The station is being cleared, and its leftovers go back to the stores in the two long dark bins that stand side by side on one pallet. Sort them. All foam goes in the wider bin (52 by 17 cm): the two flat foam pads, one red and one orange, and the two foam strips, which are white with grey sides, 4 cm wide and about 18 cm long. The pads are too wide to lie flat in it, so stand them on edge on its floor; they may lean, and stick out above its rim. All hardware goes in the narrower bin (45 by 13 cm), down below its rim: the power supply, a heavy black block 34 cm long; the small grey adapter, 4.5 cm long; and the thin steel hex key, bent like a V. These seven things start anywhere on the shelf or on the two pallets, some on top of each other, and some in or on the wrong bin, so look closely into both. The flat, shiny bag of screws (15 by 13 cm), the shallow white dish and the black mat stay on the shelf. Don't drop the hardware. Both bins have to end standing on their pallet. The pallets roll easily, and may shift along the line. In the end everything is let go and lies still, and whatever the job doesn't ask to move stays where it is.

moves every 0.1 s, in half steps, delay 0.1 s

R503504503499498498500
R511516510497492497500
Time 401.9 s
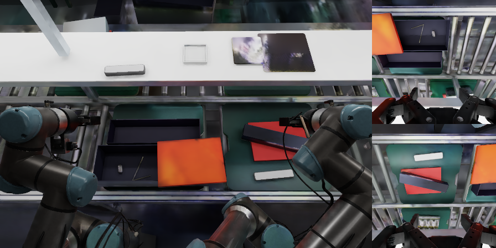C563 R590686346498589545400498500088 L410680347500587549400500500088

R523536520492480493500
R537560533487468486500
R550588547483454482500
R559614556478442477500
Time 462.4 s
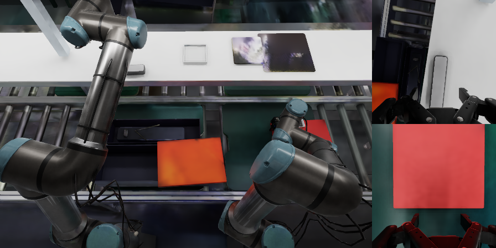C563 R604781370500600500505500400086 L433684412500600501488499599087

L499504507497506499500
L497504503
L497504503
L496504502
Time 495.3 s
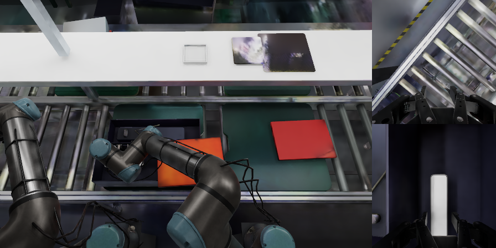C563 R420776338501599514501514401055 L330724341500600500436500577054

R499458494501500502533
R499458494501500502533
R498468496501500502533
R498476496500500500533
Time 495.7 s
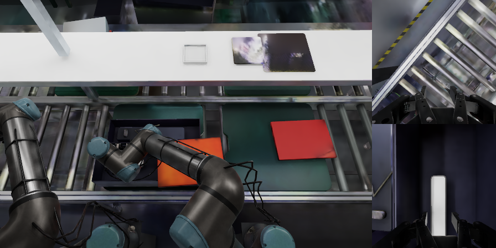C563 R420772337501599514501514401066 L330724341500600500436500577054

R499484498500500500522
R499490498500500500507
R500492500
R500494500
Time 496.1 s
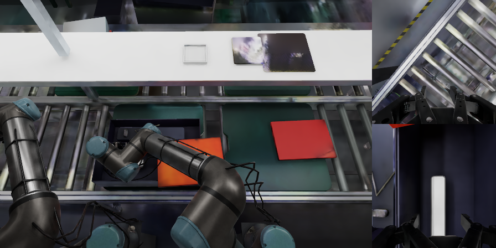C563 R420770337501599514501514401088 L330724341500600500436500577054

R500496500
hold
hold
hold
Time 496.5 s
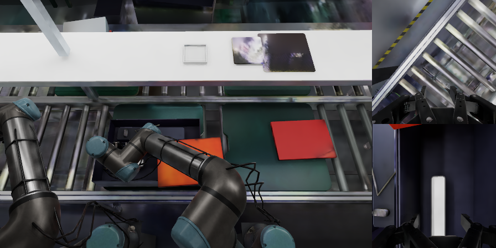C563 R420770337501599514501514401088 L330724341500600500436500577054

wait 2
R514490502496502500500
R551462505482506504500
R605418504464512508500
R662368498445520514500
R706322479429528524500
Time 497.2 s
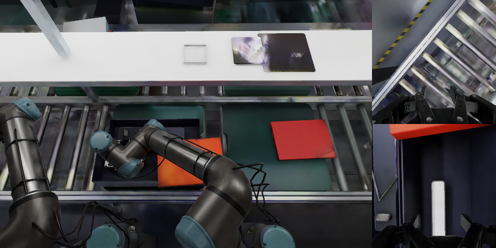C563 R428763338499600505497505400088 L330724341500600500436500577054

R672350476441524521500
R679326454436530529500
R672314434436536538500
R634352442451530532500
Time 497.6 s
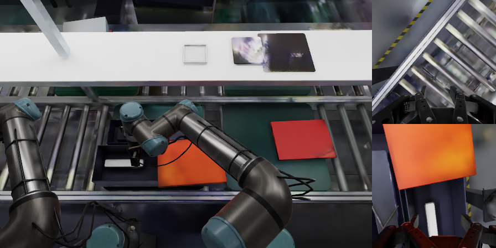C563 R450743334488597479487477404088 L330724341500600500436500577054

R626344433451534536500
R604358434457532535500
R581380443466528531500
R556414459476522524500
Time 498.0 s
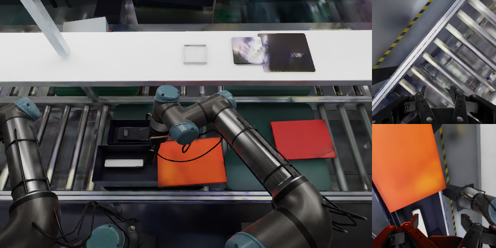C563 R465724327470588463479456413088 L330724341500600500436500577054

R532448474485514516500
R517474485493508508500
R508488494495504504500
R505496496
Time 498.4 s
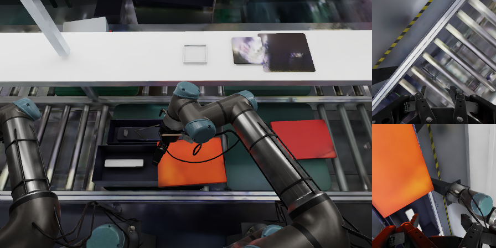C563 R469718323463584460477450417088 L330724341500600500436500577054

hold
hold
R512506508497502499500
R541522527490508498500
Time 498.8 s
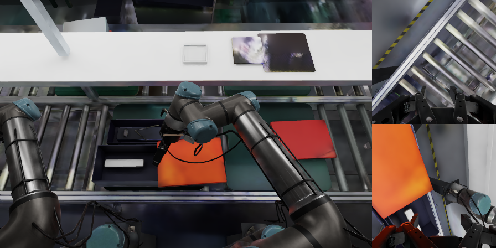C563 R470718323462583459477449417088 L330724341500600500436500577054

R587544550478518495500
R639568572463528495500
R687584585449540499500
R724588584438548504500
